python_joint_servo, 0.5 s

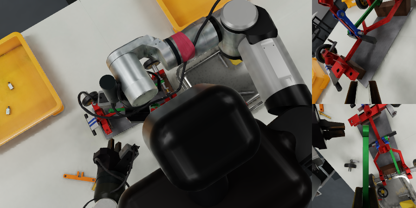R joints -92 -36 65 -104 -82 92 -58, 268 1 232, -13 2 -99, 84 -53 -12, 8. L joints -8 56 -58 -117 -60 32 39, 234 124 84, 72 -45 -53, -70 -47 -54, 16. Camera 89 63 1285, 15 -9 -98, -53 -85 0
right.servo_j([-1.598, -0.622, 1.140, -1.815, -1.425, 1.609, -1.017])
right.gripper.move(0.008)
left.servo_j([-0.146, 0.972, -1.014, -2.050, -1.055, 0.562, 0.680])
left.gripper.move(0.016)

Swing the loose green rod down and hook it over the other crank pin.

right.servo_j([-1.726, -0.392, 1.470, -1.529, -1.416, 1.649, -1.357])
right.gripper.move(0.000)
left.gripper.move(0.015)
